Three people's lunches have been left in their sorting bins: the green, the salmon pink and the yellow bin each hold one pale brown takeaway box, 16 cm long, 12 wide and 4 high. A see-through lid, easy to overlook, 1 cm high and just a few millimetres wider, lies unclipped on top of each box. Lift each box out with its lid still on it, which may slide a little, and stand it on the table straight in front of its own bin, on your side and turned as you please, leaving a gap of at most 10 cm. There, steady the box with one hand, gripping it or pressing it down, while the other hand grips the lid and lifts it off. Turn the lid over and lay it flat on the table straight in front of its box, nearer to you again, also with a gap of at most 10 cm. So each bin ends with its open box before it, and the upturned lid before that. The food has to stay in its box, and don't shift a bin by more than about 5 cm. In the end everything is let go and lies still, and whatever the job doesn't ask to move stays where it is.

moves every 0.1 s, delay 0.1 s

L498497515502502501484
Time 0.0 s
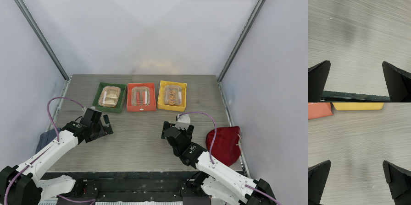C556 R531698335503550586600505493093 L434710343499590545592483536093

L497494530503505502484
L496491544505507503488
L498487542507506501500
L499482547510507500484
L498480548510508500484
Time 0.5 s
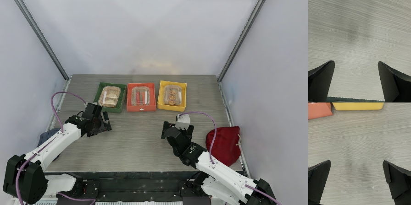C556 R531698335503550586600505493093 L432712350498590543593486533076

L497479557510509501489
L498482547509508501500
L498483546510509501484
L498482547510509501484
L496480556511509502488
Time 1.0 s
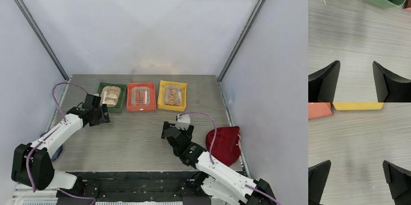C556 R531698335503550586600505493093 L432709364500588547596487524053

L497481548510507501500
L496482547510508501484
L496481547510508502484
L495479556511509502488
L495482546510507501500
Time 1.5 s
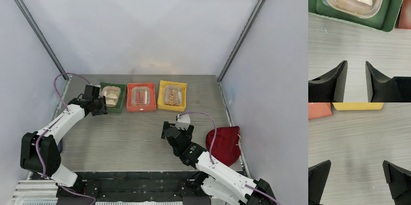C556 R531698335503550586600505493093 L431706378502586551598488516032

L495482546509508501484
L495481547509508502484
L495479553510509502489
L495484542508507502500
L494487534507507502484
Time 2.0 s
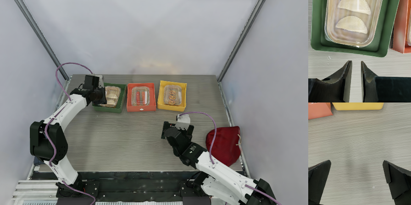C556 R531698335503550586600505493093 L431703394505582557599489507016

L494486531507506501484
L495485531507506501491
L494486529506505501500
L495488524505504501500
L495488520505503501500
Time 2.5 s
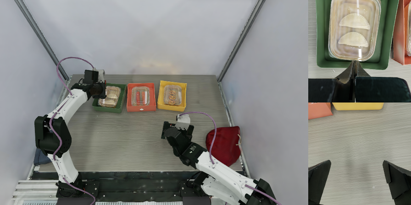C556 R531698335503550586600505493093 L430701403507580560600491501000

L495489518504503500500
L495489517504503500500
L494489519504503500500
L495490518504503500500
L495491514504502500500
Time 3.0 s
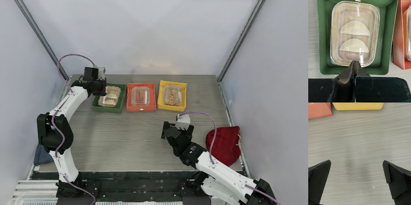C556 R531698335503550586600505493093 L430700407508579561600492498000

L496491511504501500500
L496491509504501500500
L496491509504501500500
L496491509504501500500
L496491509504501500500
L496491509504501500500
L496491509504500499500
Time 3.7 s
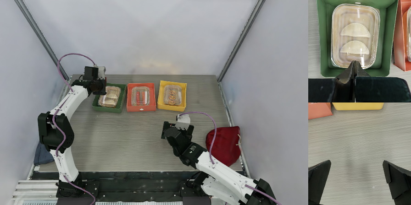C556 R531698335503550586600505493093 L430700408508579561600492497000

L497491509504500499500
L497491509504500499500
L497491509504500499500
L497491509504500499500
L497491509504500499500
L498492508503500499500
L499494506
L501497504
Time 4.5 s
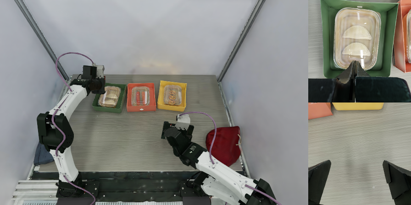C556 R531698335503550586600505493093 L429698410508578562600492497000

L501500502
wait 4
L489508506500501499500
L478515511500501498500
L475517511
L471521513500501497500
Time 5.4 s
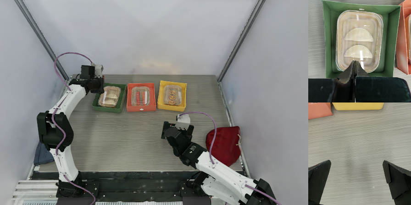C556 R531698335503550586600505493093 L425700412509578562599490497000

L473521513500503496500
L482516511500504496500
L485519511500503496500
L491519511500503497500
L498512510501503498500
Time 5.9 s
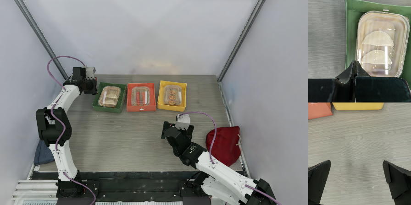C556 R531698335503550586600505493093 L414710416512579560599487498000

L500514510501503498500
L501514508
L501513508500501499500
L501510506
L501509505
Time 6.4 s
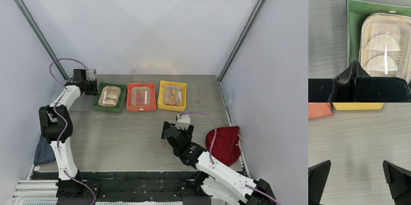C556 R531698335503550586600505493093 L413716419514579560599485496000

L502507504
L502506504
L502507504
L502508504
L502509504
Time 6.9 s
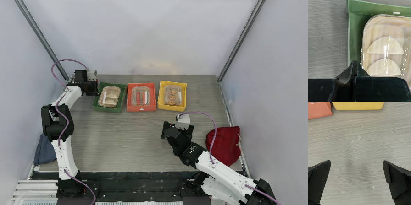C556 R531698335503550586600505493093 L413719420514579559599485496000

L502507503499501500500
L502504502
L501501501
L501501498
L501502497
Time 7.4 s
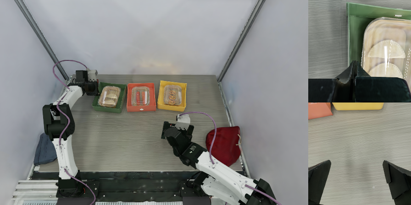C556 R531698335503550586600505493093 L413721422514579560599485496000

L501502497
L501502497
L501502497
L501502497
L501501497
L501501498
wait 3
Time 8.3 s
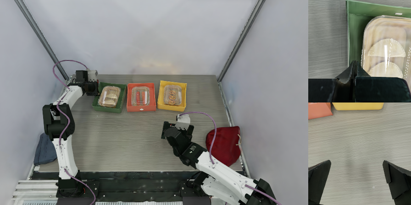C556 R531698335503550586600505493093 L413721421515580559599485496000

hold
L504500500
L508500500501501499500
L510499501
L512499501501502499500
L514498502
L515498502501503499500
L514498502501502499514
L512498502501502499508
L509499501501501499507
L507499501
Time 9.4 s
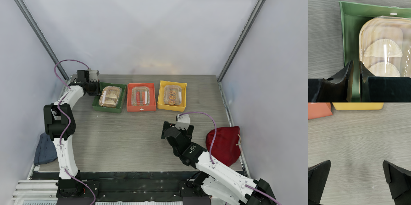C556 R531698335503550586600505493093 L415721421515580559599485494008

L507499501
L507499501
L507499501
L507499501501501499506
L506499501501501499506
L503499501501500500505
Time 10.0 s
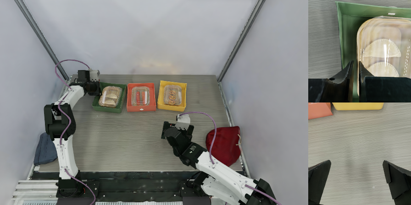C556 R531698335503550586600505493093 L416721421516579559599485493010

hold
hold
hold
L500500501501500500506
L500500501500500500506
L500500500500500500505
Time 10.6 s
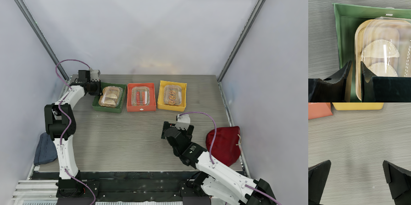C556 R531698335503550586600505493093 L417721422516579559599485493015

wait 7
L500504499
L500507499498500500500
L500510498
L500513498497500500494
L500514498497500500494
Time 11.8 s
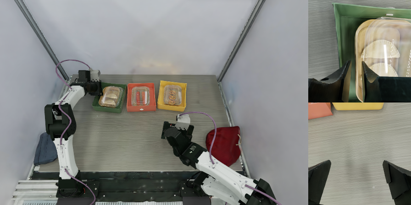C556 R531698335503550586600505493093 L417721422516579559599485493018

L500514498497500500495
L500510498
L500506499
L499504499
L499504499
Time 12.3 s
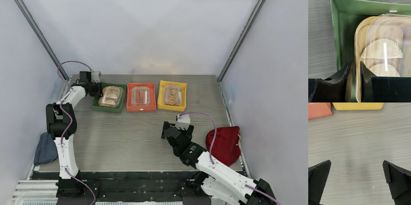C556 R531698335503550586600505493093 L417725421517580557599485493013

L499504499
L499504499
L499504499
L499504499
L499504499
L499504499
L499503499
L499503499
L499502499
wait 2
R491500500504495495500 L499500499500499500487
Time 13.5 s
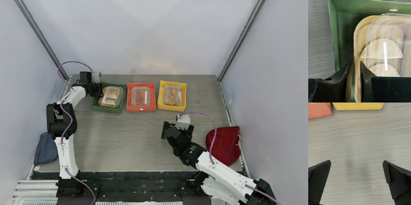C556 R531698335503550586600505493093 L418726421517581556599484493012

R482501501508490490500 L499500500500499500487
R474501501512485485500 L499500500500499500494
R472500503515484482500
R473495506517484482500 L499497499
R473491508519485483500 L499494499
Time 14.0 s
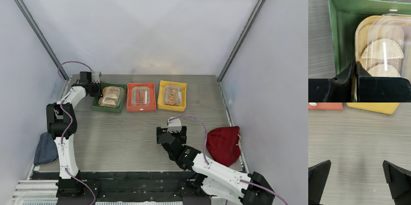C556 R524702333494545589599492510093 L418726421517581557599484493003

R472489508519485483500 L499485499
R471488507520484483500 L499476499
R472487507519485485500 L500461500
R476487506518487487500 L500450501500498499497
R479486506516489490500 L500445502501498498497
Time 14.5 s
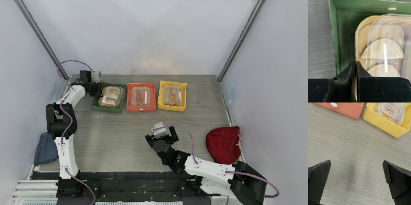C556 R515704334482532593590468529093 L418723421517582555599484493003

R485486505512493494500 L500457500501498498497
R488487503510494496500 L500465495
R489489502508495496500 L502470494
R488493500507494496500 L501466496500498498497
R489497500506495496500 L501464499502498498497
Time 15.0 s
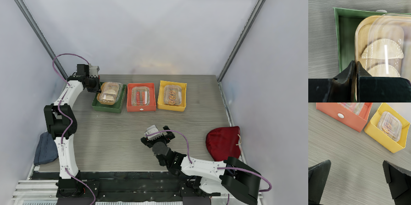C556 R511702336476524594584457533093 L417714422517582554598484494003

R491497500505495497500 L501468499502498498497
R491497499505495497500 L501474497
R491496499505495498500 L501474498
R490497498504495498500 L501473499502499498497
R490497498504495498500 L501473500502499498497
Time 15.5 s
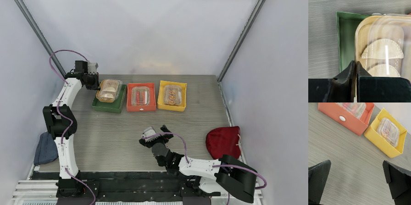C556 R509703336473521594580450534093 L417707422517582555598483495003

R491497498503495499500 L501479499
R492497498502496500500 L502483499
R494498498501497501500 L502488498
R494499498501497501500 L502489499
R494499498501497501500 L502488500
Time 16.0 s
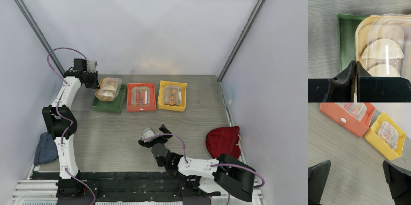C556 R508702336472519594578448534093 L417704422517582555598482496003

R494499498501497501500 L502487500
R495499498501497501500 L502488501
R495499498 L502487501
R496500498 L502487501
R496500498 L502487501
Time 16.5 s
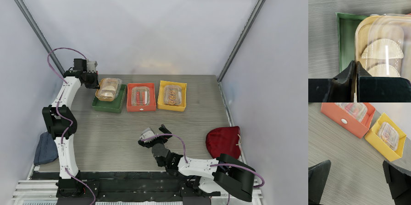C556 R508702336471519594578448535093 L417704421517582555598482496003

R497500498 L501488501
R497500499 L501488501
R497500499 L502488501
R497500499 L502488501
R497500499 L502488501
R497500499 L501488501
R498500499 L502488501
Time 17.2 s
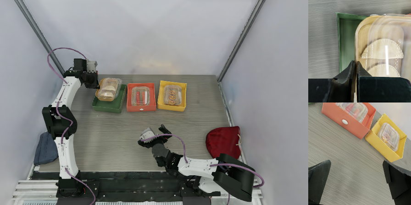C556 R507702336470519594578448535093 L417704421517582555598482496003

R498500499 L502488501
L502488501
L501488501
L501488501
L502489501
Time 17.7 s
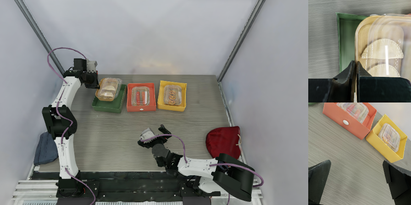C556 R507702336469518593577448536093 L417703421517582555598482496003

L502491500
L502494499
L502495499
L502494499
R494500500503497496500 L501495484501500499497
R488500500505493493500 L500495469501499499497
R482501500507490490500 L499495456501498499497
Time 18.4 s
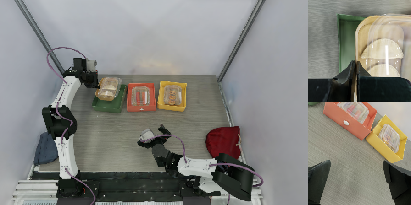C556 R506702336468518593576446536093 L418705420517582554598482497003

R480499500509489489500 L499480455505498500497
R479496500510488490500 L497468463511497500497
R478495500511487490500 L496469465512497501497
R478493501511487490500 L495477463510496501497
R478493501511487490500 L494485462508496502497
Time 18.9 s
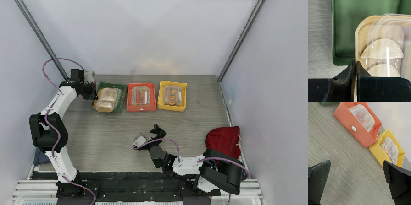C556 R500705336458516589562433541093 L418705400517584551598480499003

R477493500511487490500 L493489461506496502497
R476492500512487491500 L492491459506495502497
R475491500512486491500 L491490459506495502497
R474490501512486491500 L491491458506495502497
R472488501512486491500 L490493458506495502497
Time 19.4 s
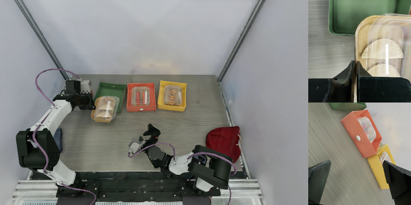C556 R495707337447515584543420541093 L418704382516583553598481501003

R470487502513486491500 L490497458505495502497
R472486503512487492500 L489499463504495502497
R470487503513485491500 L490509472504495502497
R468487503514484489500 L491520480503496502497
R464488504515482487500 L492534488502496502497
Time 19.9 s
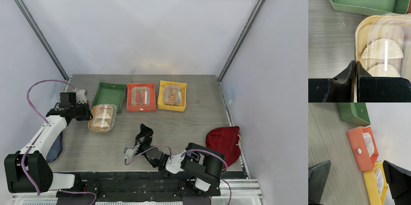C556 R487707336435515575523410538093 L417704367514582556598481503003

R463489504516481486500 L492540495502497502497
R465490505516481485500 L492540502504497503497
R466494505516481484500 L492541506505497503497
R467499505515482483500 L492544507505497503497
R467503504514482483500 L492544507505497502497
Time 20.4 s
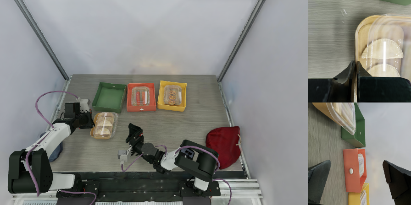C556 R475705337422516561499403524093 L416720363513583554598482505003

R469509506512485485500 L493529507505498502497
R470513508510487487500 L493514508506498502497
R472522511507491491500 L493509503503498502497
R475528514505494494500 L493509499501498502497
R483519512503497497500 L493509497500498502497
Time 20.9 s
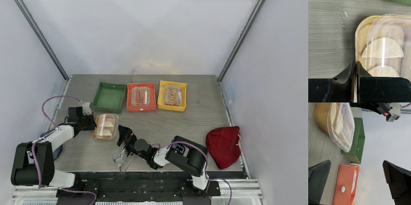C556 R464712339416523548479403511093 L416726365513581558598482504003

R484512515503499501500 L493510496500498502497
R483501517503500504500 L493509496500498502497
R482496518503501506500 L493509496500498502497
R484496517502501505500 L493510496500498502497
R485493517502501504500 L493510496500498502497
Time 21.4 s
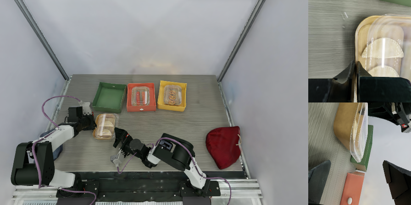C556 R459722341416527546474404509093 L416726365513581558598481504003

R484489518502501505500 L493509496500498502497
R488489516502501504500 L493509496500498502497
R491493514501501503500 L493510496500498502497
R493494514 L493510496500498502497
R491494514 L493510496500498502497
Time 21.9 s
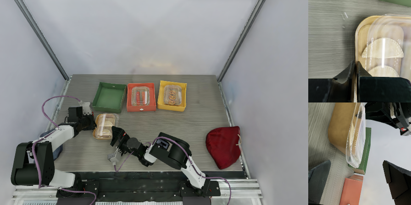C556 R454721344415524546476403508093 L416726365513580558598481504003

R491494515 L493510496500498502497
R491496515 L493510496500498502497
R493498514 L493509495499498502497
R496498512 L493510494498498502497
R499498511 L493510493498498503497
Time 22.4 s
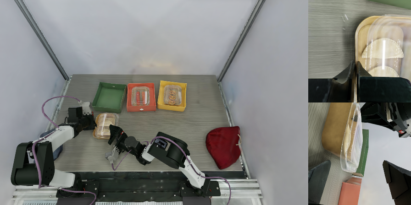C556 R451720345414523546478403507093 L416726366513579560598481504003

R499497510 L493510493497498503497
R499497510 L493510493497498502497
R499496510 L494509493497499502497
R499496510 L494509493497499502497
R499496510 L494509493498498502497
R499496510 L493510493497498502497
R499496510 L493510493497498502497
R500497509 L494510493497498502497
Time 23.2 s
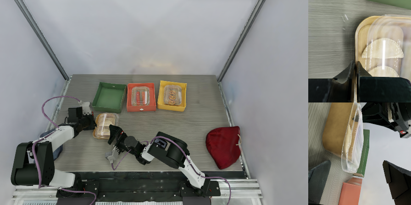C556 R451720346415523547478403507093 L416726366513579560598481504003

R500499506 L493510493497498502497
R500501502 L493509493498498502497
L494509493497498502497
L493510493497498502497
L493510493497498502497
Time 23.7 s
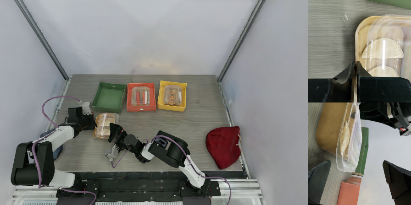C556 R451720348415523547478403507093 L416726366513579560598481504003

R500499500 L494509493497499502497
R502497501 L494509493498498502497
R503495502 L493510493497498502497
R504494503 L493510493497498503497
R503493503 L493510493497498502497
R502492502 L494510493497498502497
R502491500 L494509493497499502497
R501491500 L494509493497499502497
